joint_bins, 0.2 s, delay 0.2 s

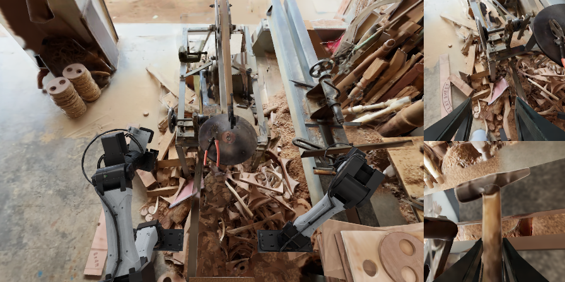R joints -44 119 60 2 16 51, 297 -602 -71, 19 -56 -80, -96 7 -28, 21. L joints 14 57 69 -62 20 21, 259 258 228, 67 -19 -72, -26 -97 1, 50. Camera -89 41 923, 49 0 -87, 1 -100 1

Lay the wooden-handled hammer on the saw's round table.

128 128 129 126 127 127 0 128 128 128 128 128 128 130
